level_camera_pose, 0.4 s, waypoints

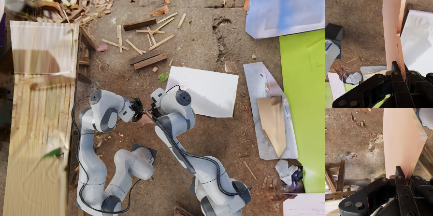R -120 1093 78, -46 88 -11, -5 -15 -99, 7. L -166 1098 80, 46 88 -12, 6 10 99, 7. Camera 1794, -6 99 9, 100 6 0
R470773269454588489495485401007 L459775270546588488506510599007

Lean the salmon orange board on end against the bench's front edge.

R470773269454588489495485401049 L459775270545588488506511599000
